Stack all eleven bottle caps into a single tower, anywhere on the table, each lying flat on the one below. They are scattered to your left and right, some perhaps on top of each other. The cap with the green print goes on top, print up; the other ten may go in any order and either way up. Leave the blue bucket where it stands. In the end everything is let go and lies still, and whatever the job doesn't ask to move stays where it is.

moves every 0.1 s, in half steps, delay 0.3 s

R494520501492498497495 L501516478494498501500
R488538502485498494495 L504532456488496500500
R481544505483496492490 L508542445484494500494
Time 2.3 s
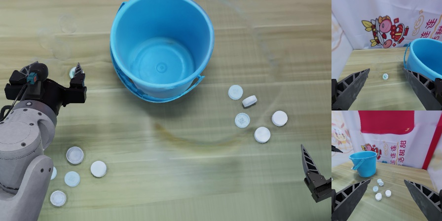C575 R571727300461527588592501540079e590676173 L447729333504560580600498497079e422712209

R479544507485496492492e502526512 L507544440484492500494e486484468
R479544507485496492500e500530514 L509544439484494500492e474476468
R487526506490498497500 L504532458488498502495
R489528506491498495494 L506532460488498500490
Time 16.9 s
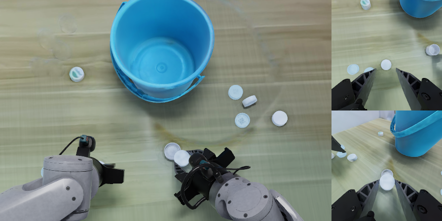C575 R507765296452571552574500567033e588710203 L463764288501596526600500497046e398688227

R490512511 L504524501
R493512507 L504524499
R493508507 L504518499
R495506505 L504516499
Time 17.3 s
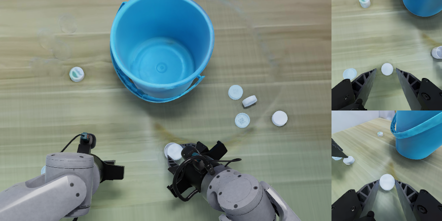C575 R504767300453571552574500567033e585713206 L463769289501596526600500497046e400690227

R497506504 L502514498
R498506500 L502514498
R498508500 L505514497
R498506500 L505512497
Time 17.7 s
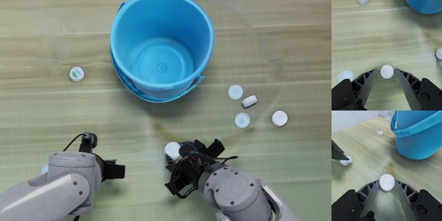C575 R503768301453571552574500567033e584714207 L463771290501596526600500497046e400692228

R500504500500498500514 L503508496500502500494
R500502500500498500512 L503506496500502500494
R502502500500500500507 L503504494498500500488
L503504494498500500488
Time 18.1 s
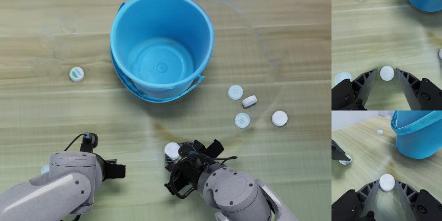C575 R503769301452571552574501568037e584714208 L463773291501596527600500496044e401692228

L503502496498500500488
L503502496500500500488
L503502496500502500494
L503502496498502500494
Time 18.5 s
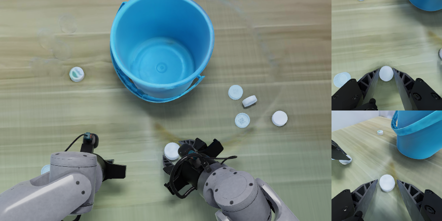C575 R503769301452571552574500568044e584714208 L463774290501597526600500497032e401692228

L503502494498500500494
L503502496500500500504
L502502498
L503504496
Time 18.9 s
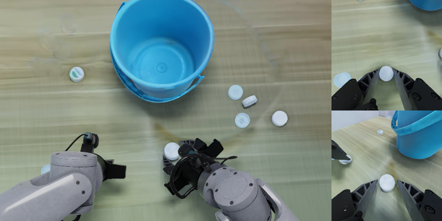C575 R503769301452571552574500568044e584714208 L463774290501597526600501496032e401693228

L503502494
L503502494
L503502494
R505482495 L503484494
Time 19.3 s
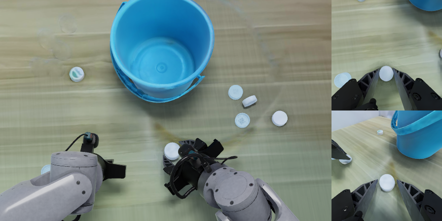C575 R503770301452571552574500568044e584714207 L463774290500596526600501496032e401692228

R512464490 L503466496
R527460496502502500500 L512456504500504500500
R542468502 L521458507502508500500
R557484510500502500500 L541468508502514498500
R566494518500504498500 L553478508500518498500
R562498519 L553484508500518498500
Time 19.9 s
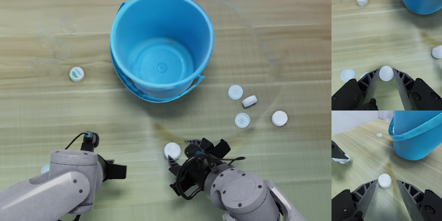C575 R508763300452570553575500567044e588711205 L465767290501597525600501494032e401692229

R560500521500502500500 L557488508502520498500
R565504524500504500500 L564494507500520500500
R571510524 L568496506500522500500e532514555
R568510522500504498500 L570494508500522498500e530504559
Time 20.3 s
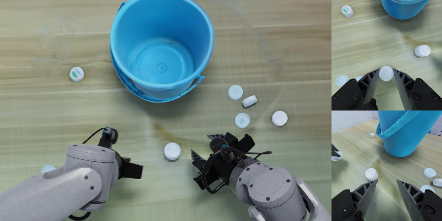C575 R520762304453570554576501565044e593707205 L475763291505597525598500481032e405695235

R564508521 L561494509502520500500
R552508518 L551496509502516500500
R542506514498502500500 L542498504500514500500e518490545
R525504508 L522500503500508500500e504478541
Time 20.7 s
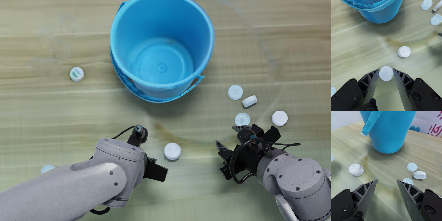C575 R534764309455570555578500563044e598704205 L488762292509597524594500467032e411697244

R519502507 L517498507502506500500
R519502507 L518500505500506502500
R521504507500502498500 L520498503500508500500
R516504504 L516498504502506500500e504480531
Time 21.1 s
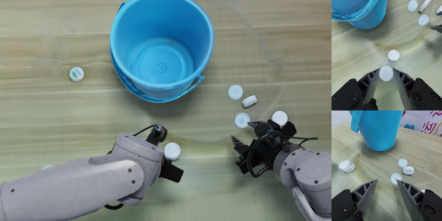C575 R540764311456571555578501562044e600703206 L494762293510597524592500461032e414696251

R512502504 L514500502e501474533
R510500503 L509498505500504502500
R510500503 L510500501500506500500
R510502503 L512500502
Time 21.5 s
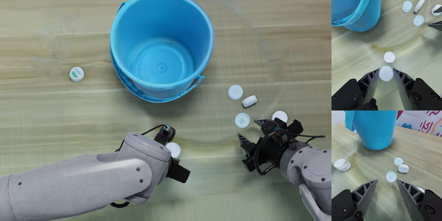C575 R544765313457571556579500561044e601702206 L498762293511597524591500457032e416695255

R510502503 L512500500500504500500e505484521
R506500501 L508500501e503478523
L499498504
hold
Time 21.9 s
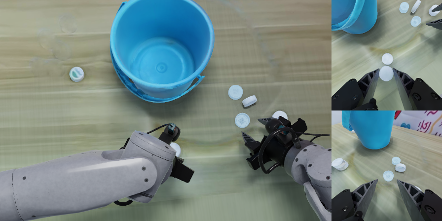C575 R546765313457571556579500561044e601702206 L500762293512597523589500455032e416693258

hold
hold
R493512509 L510504516
R485522518 L516508529
